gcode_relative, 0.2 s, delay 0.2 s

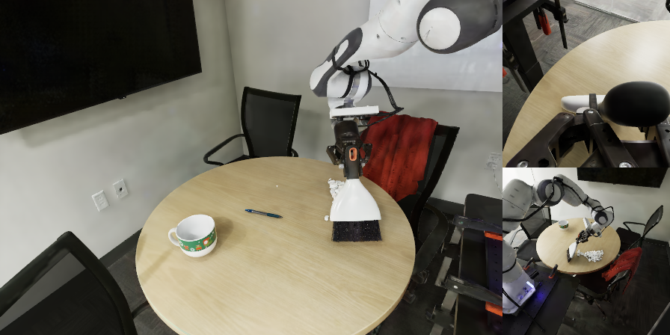R 482 -170 190, -41 69 -60, 86 50 0, 39. Camera 296 573 640, 53 -69 -49, -82 -56 -10

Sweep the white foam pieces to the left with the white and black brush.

G91 G1 X15.4 Y-24.5 Z15.9 A-4.6 B-2.5 C-0.4 S0.3
